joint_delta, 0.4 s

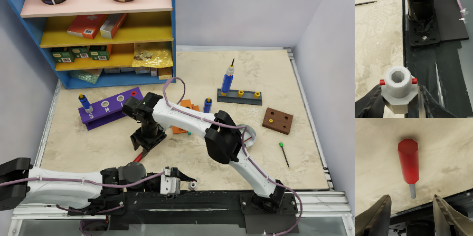R joints 60 139 126 -74 -9 103, 187 154 63, -13 12 -98, -68 -73 0, 37. L joints -82 55 15 34 10 9, 27 -27 168, -2 -99 -11, -99 3 -12, 28. Camera -165 22 949, 49 0 -87, -1 -100 0

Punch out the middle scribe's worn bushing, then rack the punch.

R513513494523499497501 L500500500500500500472
